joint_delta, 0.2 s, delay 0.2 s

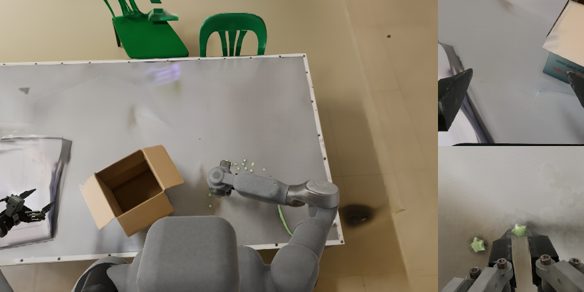R joints -8 60 -61 93 137 -5 71, 383 -63 23, 9 -1 -100, -22 -97 -1, 15. L joints 102 -45 -87 -86 -24 10 74, 305 582 274, 71 -38 -59, -49 -87 -3, 88. Camera -1 -36 1453, 39 -1 -92, 0 -100 1

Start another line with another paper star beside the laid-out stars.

R495502496489493497490499
